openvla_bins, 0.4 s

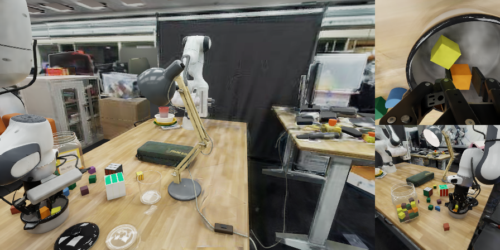R -476 284 610, -21 89 40, -48 26 -84, 32. Camera 493, 2 -95 -30

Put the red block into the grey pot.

130 102 118 126 137 128 138
